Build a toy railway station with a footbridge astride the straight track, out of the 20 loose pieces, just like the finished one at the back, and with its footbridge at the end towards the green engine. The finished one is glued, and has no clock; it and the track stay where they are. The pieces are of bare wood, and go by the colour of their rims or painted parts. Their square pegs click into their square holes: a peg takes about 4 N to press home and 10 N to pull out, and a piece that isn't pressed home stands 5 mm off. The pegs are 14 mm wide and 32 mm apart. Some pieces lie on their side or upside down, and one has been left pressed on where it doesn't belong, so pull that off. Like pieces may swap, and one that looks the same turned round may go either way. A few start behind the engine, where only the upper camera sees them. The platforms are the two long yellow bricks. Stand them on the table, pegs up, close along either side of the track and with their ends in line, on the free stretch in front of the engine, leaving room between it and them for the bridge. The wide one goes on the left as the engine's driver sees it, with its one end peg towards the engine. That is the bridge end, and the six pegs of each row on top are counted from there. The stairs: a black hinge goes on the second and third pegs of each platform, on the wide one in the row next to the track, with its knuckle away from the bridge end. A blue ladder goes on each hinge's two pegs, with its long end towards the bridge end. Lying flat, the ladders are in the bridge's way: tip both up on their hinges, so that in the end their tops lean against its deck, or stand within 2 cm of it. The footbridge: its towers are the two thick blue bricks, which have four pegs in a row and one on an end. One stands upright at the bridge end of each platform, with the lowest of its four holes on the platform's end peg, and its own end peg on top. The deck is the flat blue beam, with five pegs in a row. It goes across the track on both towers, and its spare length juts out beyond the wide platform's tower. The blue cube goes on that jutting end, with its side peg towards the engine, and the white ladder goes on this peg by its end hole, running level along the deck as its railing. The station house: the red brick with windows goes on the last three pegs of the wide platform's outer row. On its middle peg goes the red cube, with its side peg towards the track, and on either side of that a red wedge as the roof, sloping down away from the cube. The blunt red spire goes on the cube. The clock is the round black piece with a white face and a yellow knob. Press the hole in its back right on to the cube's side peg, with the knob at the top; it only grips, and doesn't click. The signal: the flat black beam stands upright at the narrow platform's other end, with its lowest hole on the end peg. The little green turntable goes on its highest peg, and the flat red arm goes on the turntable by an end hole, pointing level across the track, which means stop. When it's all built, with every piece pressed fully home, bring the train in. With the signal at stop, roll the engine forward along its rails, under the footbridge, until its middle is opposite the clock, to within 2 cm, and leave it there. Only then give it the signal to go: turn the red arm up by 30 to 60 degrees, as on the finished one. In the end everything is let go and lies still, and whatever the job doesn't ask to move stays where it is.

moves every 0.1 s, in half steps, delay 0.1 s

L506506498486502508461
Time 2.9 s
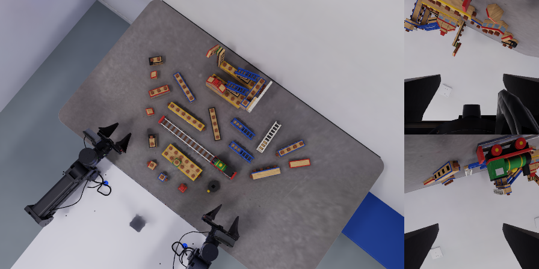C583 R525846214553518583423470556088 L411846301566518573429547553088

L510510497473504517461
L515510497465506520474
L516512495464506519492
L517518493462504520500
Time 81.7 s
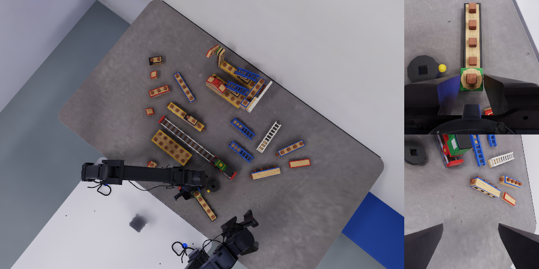C583 R539839211532578554572443539076 L489874227529585456420496440031

L484536512507498513490
L491524504504498502490
L497518502502498499490
L504510499500500497490
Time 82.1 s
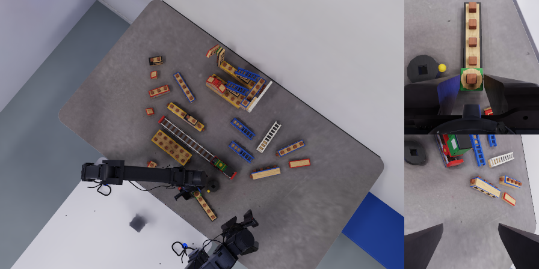C583 R539839211532578554572443539076 L489874227529585456420496440031

L502514499
L500514500
L500514500
L500516500
L500516500
L500514500
L500514500
L500516500
L500516500
L500514500
L500514500
L500516500
L500516500
L498502501502500503490
L497488502
L497488502
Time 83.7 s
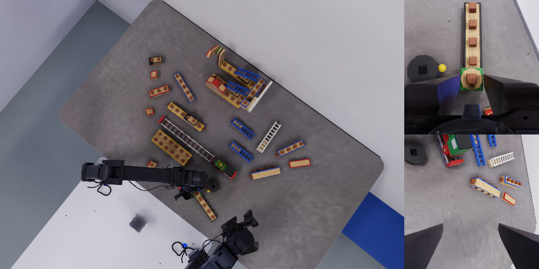C583 R539839211532578554572443539076 L489874227529585456420496440031

L498488501
L514476492496500491490
L514478492496500491490
L514478492494500492490
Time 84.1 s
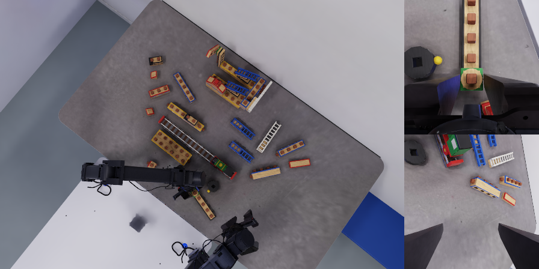C583 R539839211532578554572443539076 L486876228525588460420495440031

L514478492494500492490
L514478492494500492490
L514478492494500492490
L513480493494500492490
L511484492495500494490
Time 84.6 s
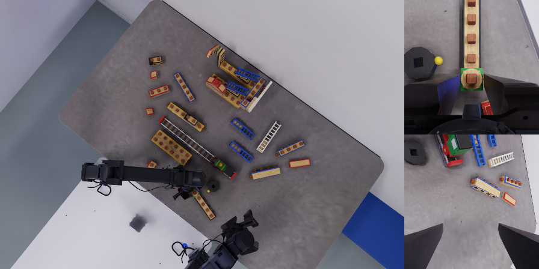C583 R539839211532578554572443539076 L486875228526588460420496440031

L508488494496502495490
L505494496
L503496498
hold
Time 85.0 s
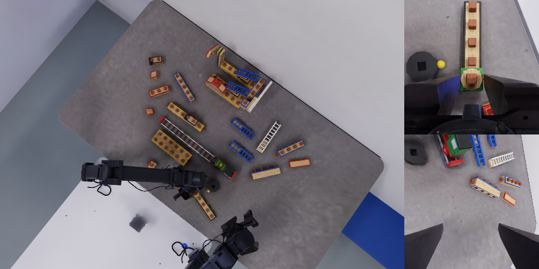C583 R539839211532578554572443539076 L487874227527587458420496440031

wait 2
L495498504
L490500507
L491500509
L495504506
L497506502
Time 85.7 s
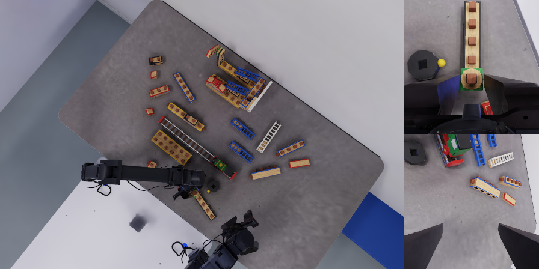C583 R539839211532578554572443539076 L487873228528586458420496440031

L496506501
L496508501
L496510501
L498510501
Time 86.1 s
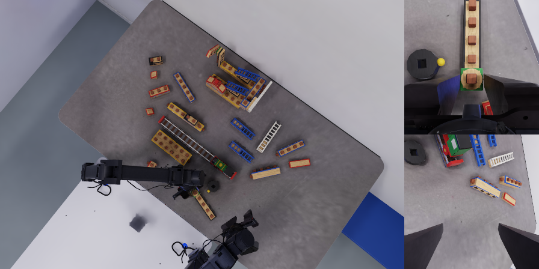C583 R539839211532578554572443539076 L487874228528586458420497440031

L497512502
L494516502502500503490
L494514502
L496512501
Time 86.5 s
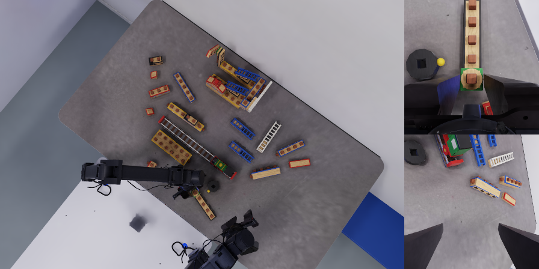C583 R539839211532578554572443539076 L487874228528586458420497440031

L496512501
L496512501
L496510501
L496508501
L497504502
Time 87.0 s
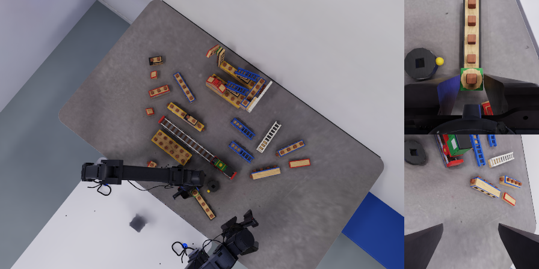C583 R539839211532578554572443539076 L487875228528587458420496440031

L498504501
hold
hold
hold
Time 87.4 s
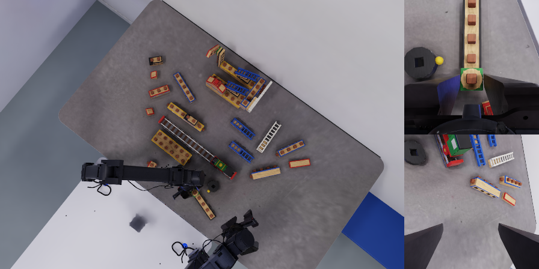C583 R539839211532578554572443539076 L486875228527587459420496440031

L492514503501500504490
L485528506503500508490
L479534508503498510490
L473540510503498515490
L471538511505498514490
L471538511508498511490
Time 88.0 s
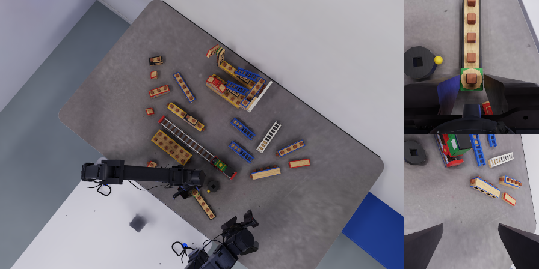C583 R539839211532578554572443539076 L486877228527586458420496440031

L471534511512498513490
L473534510515498517490
L474534512511498519490
L473534514510498520490
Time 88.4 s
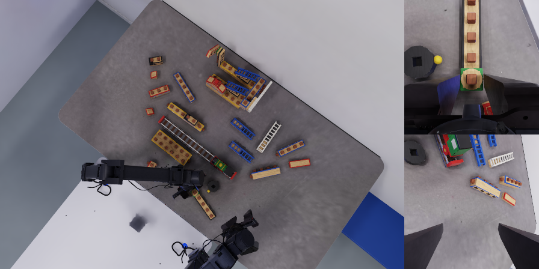C583 R539839211532578554572443539076 L486877228528587459420497440031

L481522509505498511490
L491512504502498503490
L497506502500500500490
L504498499499500498490
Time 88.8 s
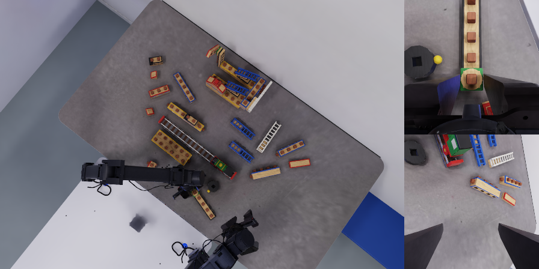C583 R539839211532578554572443539076 L486877228527587459420496440031

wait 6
L500500500500500500515
L500500500500500500515
L500500500500500500513
hold
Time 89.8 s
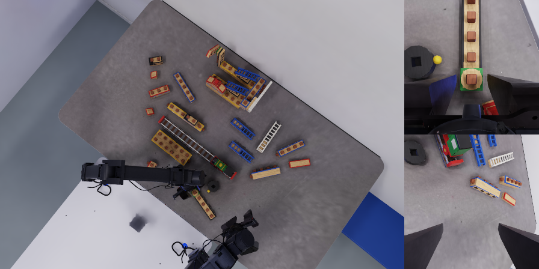C583 R539839211532578554572443539076 L486877228527587458420496440043

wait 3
L498496501
L498494501
L493472507
L489452515
L484446539501492502500
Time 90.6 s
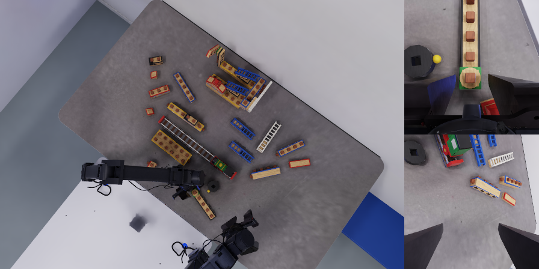C583 R539839211532578554572443539076 L485875229526587459420495440044

L480452557502486503500
L476464559504484505500
L474472563505482506505
L473476564504480509505
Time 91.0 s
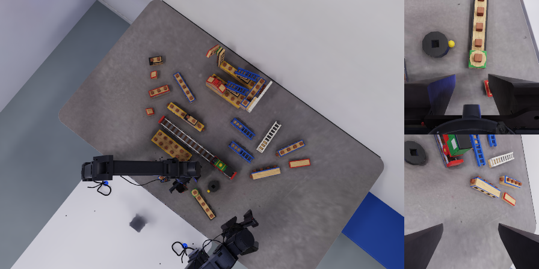C583 R539839211532578554572443539076 L483866238528588462425496434045

L471476573504476509500
L479484550504484505500
L479486550504484505500
L477488556503480508500
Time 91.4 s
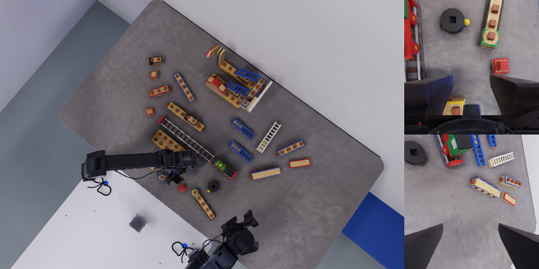C583 R539839211532578554572443539076 L479863249529590468434495425049

L471484576504474509500
L480488551502482506500
L479490550502484506500
L477490556503480508500
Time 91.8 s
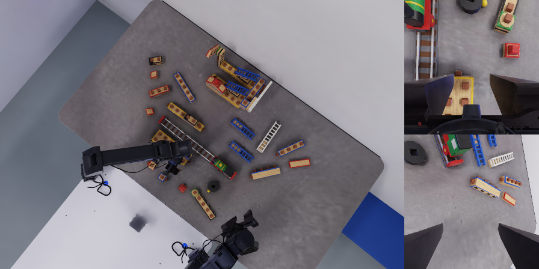C583 R539839211532578554572443539076 L475861259528592473444493418049

L471486576504474509500
L482488550502482506500
L481492549502484506500
L477494556501480509500
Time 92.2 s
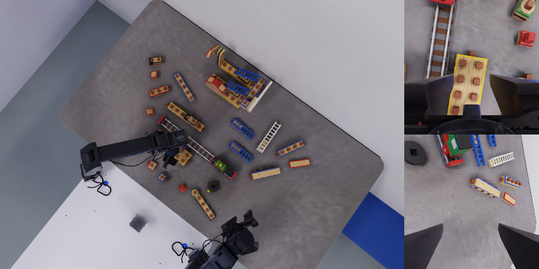C583 R539839211532578554572443539076 L471860270527594478455492411049

L471496576504474512500
L479498550501482509500
L478502545500482510500
L477502556500480510500
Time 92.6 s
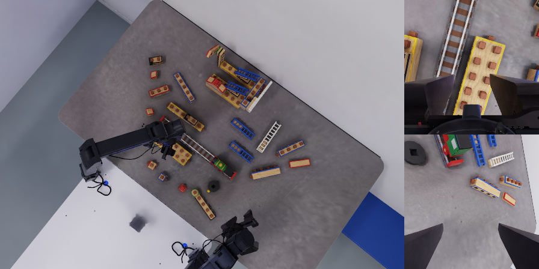C583 R539839211532578554572443539076 L468859280524595483467492406049

L471502576501474512500
L478502551501482509500
L478502545501484509500
L477502554500480510500
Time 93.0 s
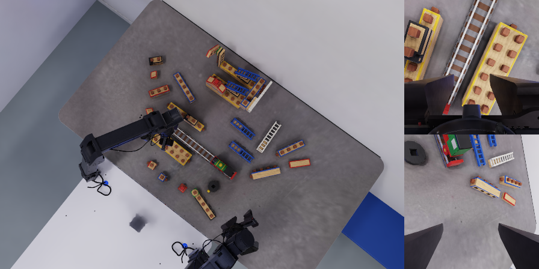C583 R539839211532578554572443539076 L465859291521597487480491403049

L468502575501474512500
L475502550500482510500
L477504546500484510500
L474504553500482510500
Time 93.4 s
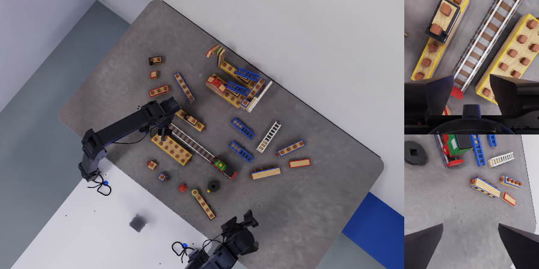C583 R539839211532578554572443539076 L461859302518598490492491401049

L467506573501476512500
L475506550500482510500
L476508545499484508500
L474510553499482508500
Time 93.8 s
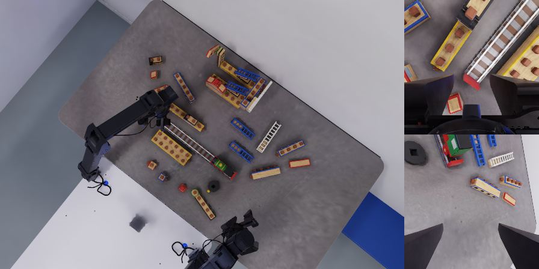C583 R539839211532578554572443539076 L458859313514599493505492400049

L467512571500476510500
L474508549500484510500
L477510544499486508500
L476514552499484508500
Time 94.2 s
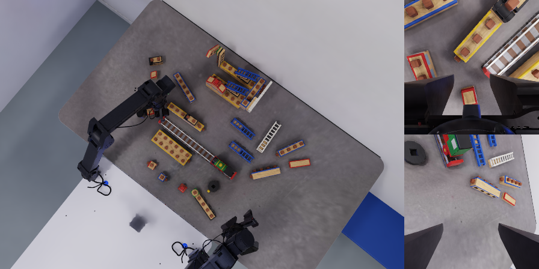C583 R539839211532578554572443539076 L454861324511599495516493402049

L469520562500480510500
L471516546501484509500
L479512532500488507500
L484512529501490504500
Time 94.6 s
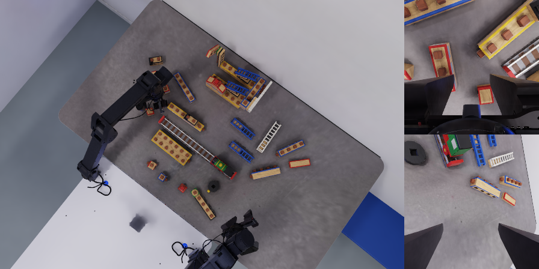C583 R539839211532578554572443539076 L451863334507600497526495404049

L482514530499490506500
L484514526498492504500
L489512518500494503500
L489510513500494503500
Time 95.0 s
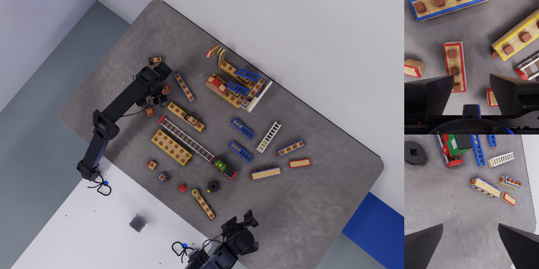C583 R539839211532578554572443539076 L449865339506600498531496405049

L491508514
L491508514500496503500
L488510514498496504500
L488508511498496504500
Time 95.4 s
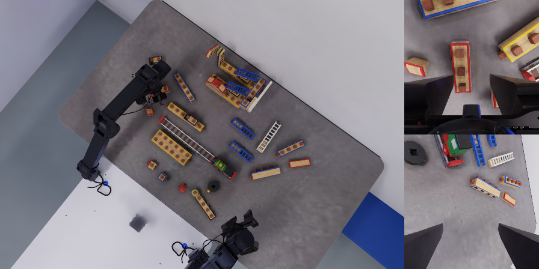C583 R539839211532578554572443539076 L448866342506600499533497406049

L491508504
L493506500
L496504498
L494504499
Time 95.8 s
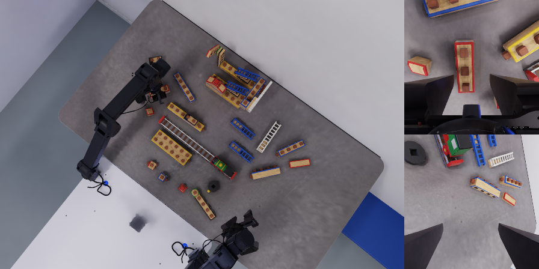C583 R539839211532578554572443539076 L447866343505600499534497406049

L496504498
L496504498
L496504498
L497502500
hold
L495520506501498502500
L495534514
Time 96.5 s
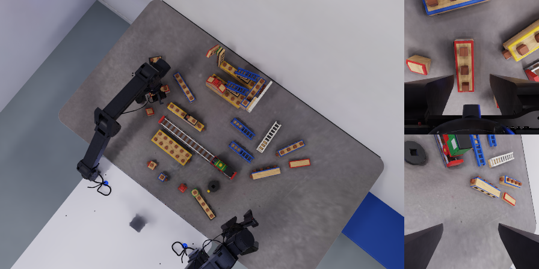C583 R539839211532578554572443539076 L447867343504600498535497406049

L497536517
L499530516502498499500
L500520510
L501516504
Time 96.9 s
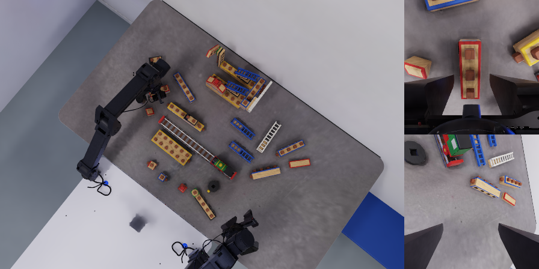C583 R539839211532578554572443539076 L446873345503600498536497407049

L501516502
L503516500
L504514502
L504514502
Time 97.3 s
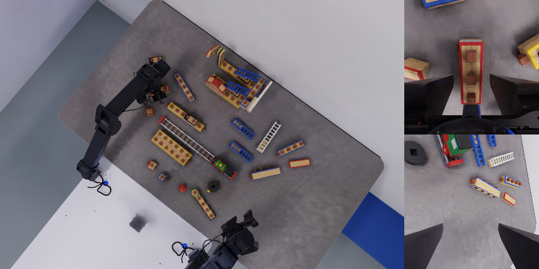C583 R539839211532578554572443539076 L445877345503600498537497407049

L504514502
L504508502502500499460
L504502502502500499460
L503502500502500499465
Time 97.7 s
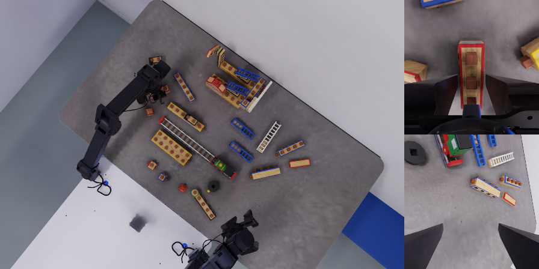C583 R539839211532578554572443539076 L446878345503600498537497407034

L501502502502500499470
L501502502502500499470
L503502500500500500470
hold
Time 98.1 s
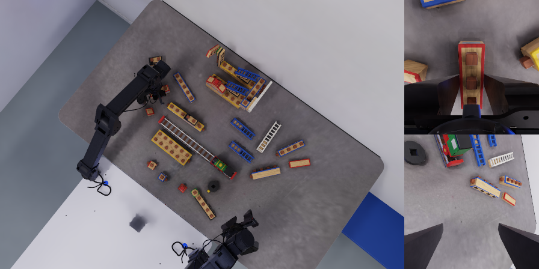C583 R539839211532578554572443539076 L446878345504600499537498407031

hold
hold
hold
L500480497
L500458493500502500490
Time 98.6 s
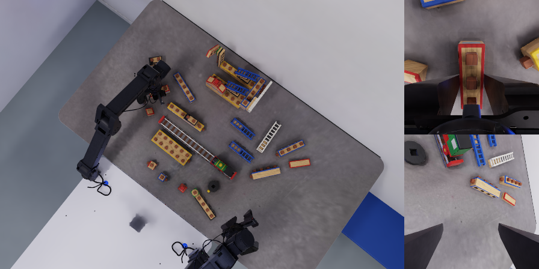C583 R539839211532578554572443539076 L446878346503600499537498407031

L499432468502512499490
L500414446503520498490
L505408425506530495490
L505416415506536495490
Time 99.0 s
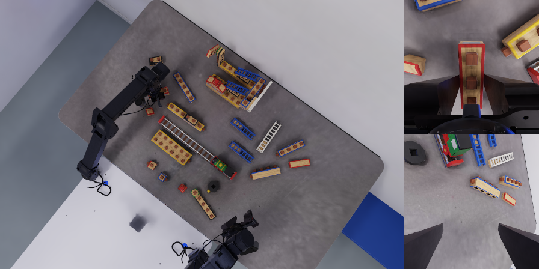C583 R539839211532578554572443539076 L446868339504600500530499405031

L506440416505538496490
L506456424505536496490
L504472440503528498490
L504480440502530499490
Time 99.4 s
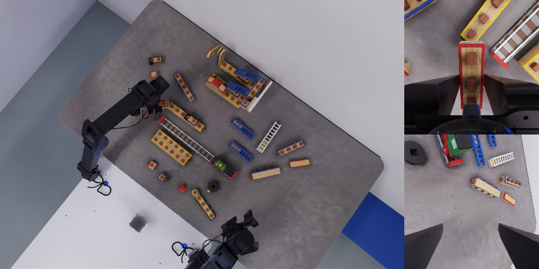C583 R539839211532578554572443539076 L446859324506600501509500400031

L503484433503534500490
L503486446503528500490
L504486445502528499490
L501490437502532499490
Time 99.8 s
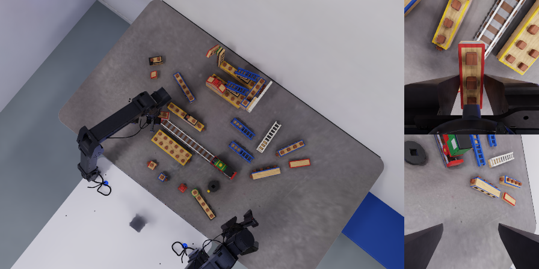C583 R539839211532578554572443539076 L447857313505600500491500400031

L501490447500526500490
L504490448502528499490
L503496439500534500490
L504494450500526500490
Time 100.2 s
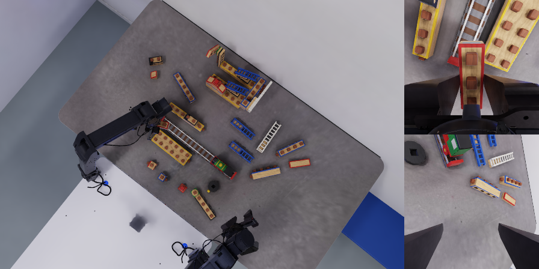C583 R539839211532578554572443539076 L446858302504600498474499404031

L505496449502528499490
L501500447502530499490
L502498454500526500490
L503500463500522500490
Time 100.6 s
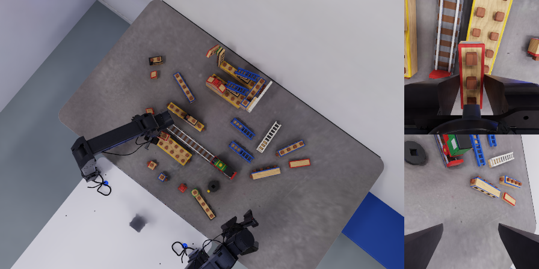C583 R539839211532578554572443539076 L447859292502600497456498410031

L501504467500520500490
L501504464500520500490
L501500474500516497490
L501496484500512497490
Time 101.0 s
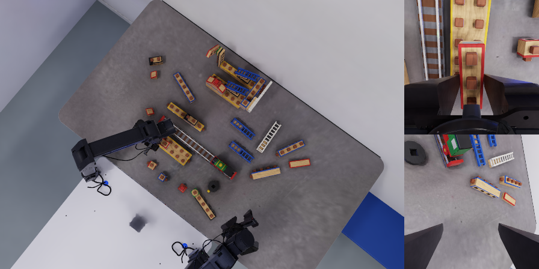C583 R539839211532578554572443539076 L447862286500600496446497416031

L501500492500508497490
L501504494
L499506496
L501506494
